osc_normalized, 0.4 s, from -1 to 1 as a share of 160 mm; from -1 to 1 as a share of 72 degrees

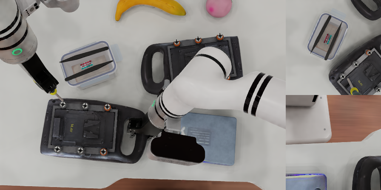R 258 65 43, -13 35 -93, 9 93 34, 34. L 313 222 263, -6 7 -100, -68 -73 -1, 19. Camera 139 9 800, 27 7 -96, 2 -100 -7

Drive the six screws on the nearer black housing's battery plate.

[0.000, 0.000, 0.000, 0.000, 0.000, 0.000, 1.00, -0.010, -0.249, -0.087, 0.006, -0.007, 0.150, 1.00]
